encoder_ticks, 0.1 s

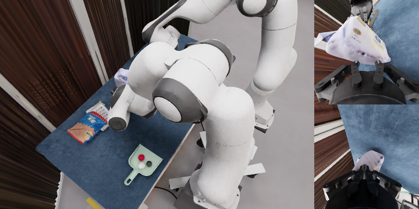R joints -7 25 26 -122 85 156 -36, 594 5 124, 32 67 -67, -86 -10 -51, 1. L joints -1 17 -2 -134 -114 140 156, 577 131 117, 56 -63 -54, -74 -9 -67, 50. Camera 75 522 936, 32 -45 -83, -81 -58 0
1974,2331,2344,662,3017,3819,1641,1,2041,2239,2020,519,755,3638,3826,50

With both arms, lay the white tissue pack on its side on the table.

1977,2282,2337,639,2926,3777,1764,0,2032,2191,2007,502,803,3657,3731,50
